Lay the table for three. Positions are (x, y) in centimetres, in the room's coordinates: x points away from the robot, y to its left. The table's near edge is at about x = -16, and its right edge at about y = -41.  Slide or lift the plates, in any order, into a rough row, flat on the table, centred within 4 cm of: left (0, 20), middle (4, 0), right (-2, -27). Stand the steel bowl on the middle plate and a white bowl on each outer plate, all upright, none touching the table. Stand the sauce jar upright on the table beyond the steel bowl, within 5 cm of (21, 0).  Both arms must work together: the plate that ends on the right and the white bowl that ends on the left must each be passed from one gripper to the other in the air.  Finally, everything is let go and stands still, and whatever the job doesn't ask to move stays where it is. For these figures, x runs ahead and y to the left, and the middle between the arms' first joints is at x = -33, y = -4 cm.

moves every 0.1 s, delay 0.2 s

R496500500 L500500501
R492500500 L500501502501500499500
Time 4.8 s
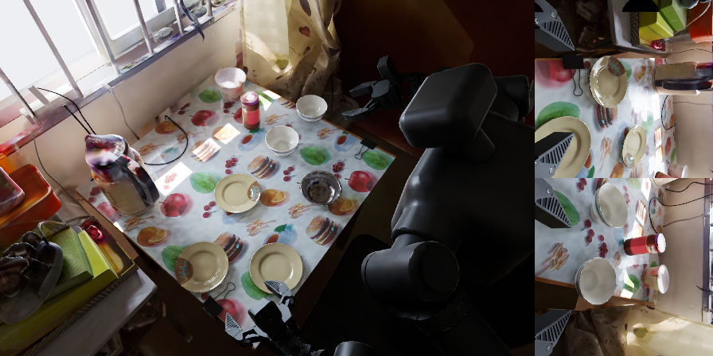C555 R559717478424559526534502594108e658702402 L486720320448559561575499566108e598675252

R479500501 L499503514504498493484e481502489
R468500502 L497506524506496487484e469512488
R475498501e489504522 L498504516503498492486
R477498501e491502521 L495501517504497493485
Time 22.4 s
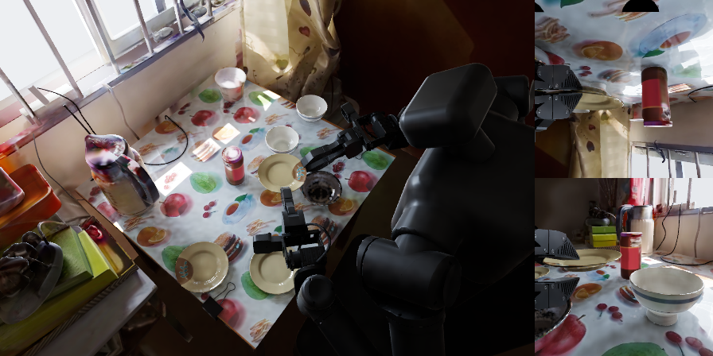C555 R526723419411531466529595511026e660700412 L512723399488531594497405531004e568703266

R493500498
R492500499
R494501499e499500505
R496500500500501501474e501499505
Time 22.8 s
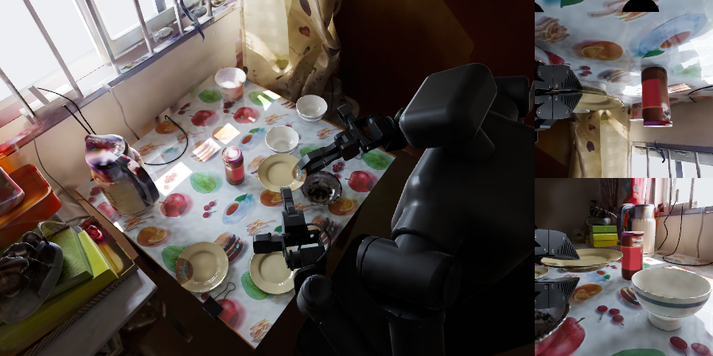C555 R524724417412531465529595512026e659701413 L512723399488531594497405531004e568703266

R499500500500500500474
R500500500500500500482
hold
hold
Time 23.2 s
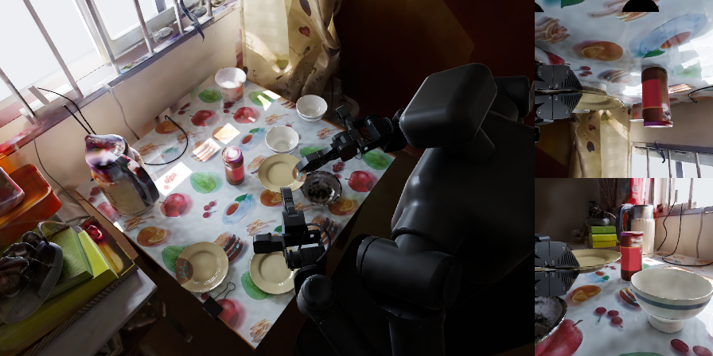C555 R523724417411531466529595511003e659701414 L512723399488531594497405531004e567703266

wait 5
L500500500501501500528
L500500500501501500528
L500501500500500500523
L500502500499500500509
L499502499
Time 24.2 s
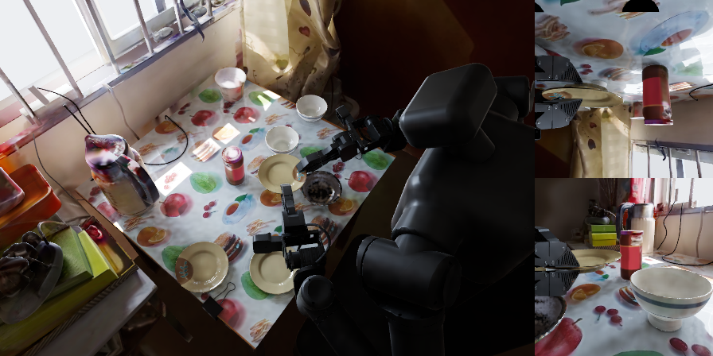C555 R523724417411531466529595512003e659701414 L512723399488530595497405530025e567703266

L500502499
L500502499
L500503499
L500502496
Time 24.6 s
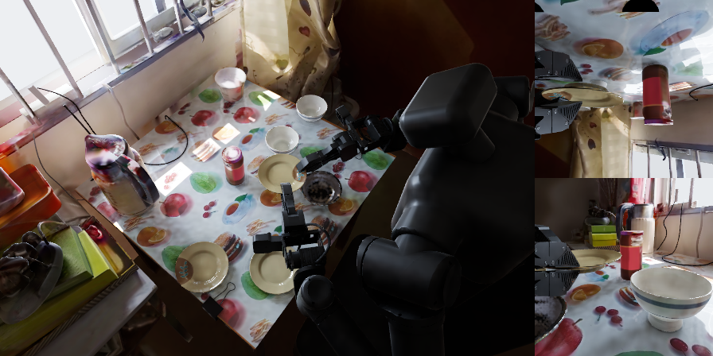C555 R523724417411531466529595512003e659701414 L512722399488530595497405530030e567703266

L500501492
R503489502500503499497 L502497479
R507478503500507498497 L503494468
R505482500500505500497 L502498477
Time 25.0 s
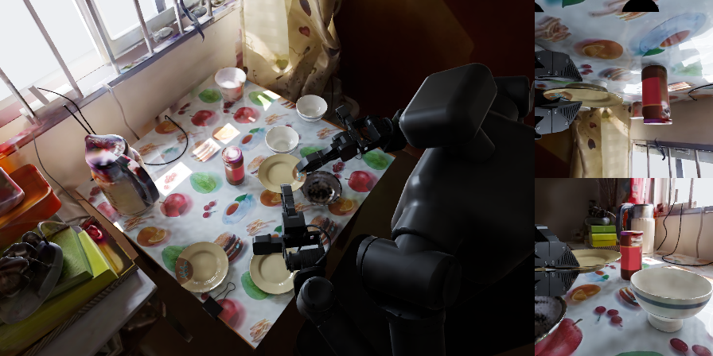C555 R523724418411532467530595511003e659700414 L512722397488530595497405530030e568701264

R510486502500505499497e515491493 L500502480
R516484508500508497497e522487490 L500501476498501500500
R526488510500509497497 L497506468496502500500
R532496512500510498497 L496509465496502500500
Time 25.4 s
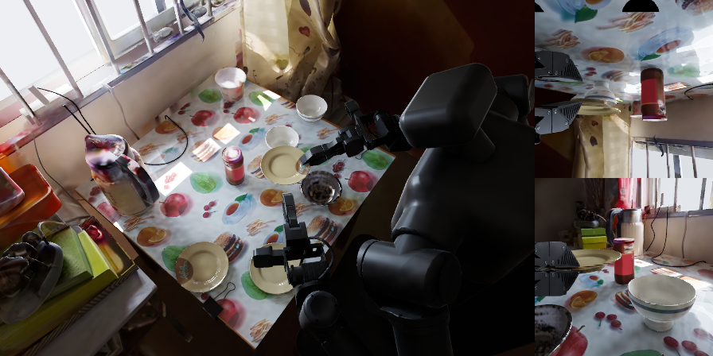C555 R526716420409533476532594508003e664698408 L513720388489530595497405530030e569695256

R527501511500508498497 L496510471496501500500
R527501511500508497497e527475488 L496510471495502500500
R530500514500510497497e530469488 L495510467495503500500
R535503513500509496497 L493511462495502500500
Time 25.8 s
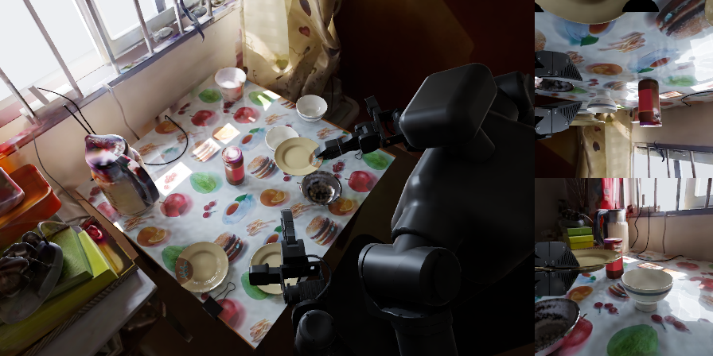C555 R537714425407536487535593503003e674691400 L512721376491534594497406533030e568686247

R525502508500506497497 L495509473496501500500
R525501510500507497497 L495509473496501500496
R529500513500509498497e521465486 L495508467496502500500
R534502516500510497497e524458487 L493511461495502500500
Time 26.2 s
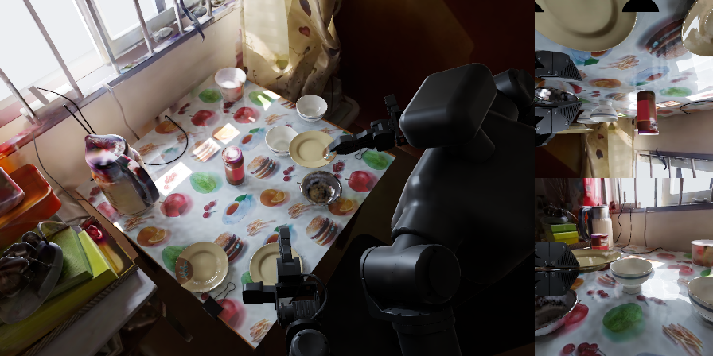C555 R548714430408539498539592498003e684679394 L511723364494538592498407538030e567678241

R525504507500506496497 L495508473496502500500
R521503506500506497497 L495507476497501500500
R523501509500507498497e512470492 L496506473497502500500
R522508510500508497497e511471497 L494509468496502500500
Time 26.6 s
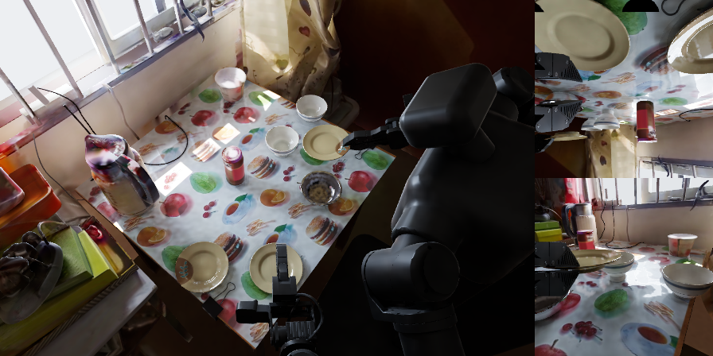C555 R559714436410542509541591493003e690668389 L509725352497541591500409541027e566672238

R518515505500507497497 L494508469496502500500
R510521501500507498497 L494510469495501500500
R507528501499508497497e499500496 L494510469496501500500
R503532500499508498497e499505503 L495510473497502500500
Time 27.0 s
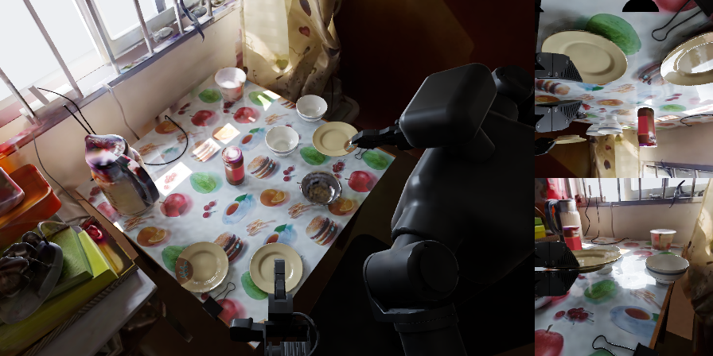C555 R567718440413544520543590490003e693660385 L508727341500544590501410544027e566667235

R502535496499507498497 L495511476496501500500
R502537497499507498497 L496510477496501500500
R499522499499505500497e498509507 L498507485
R498514499e504504520 L497506487
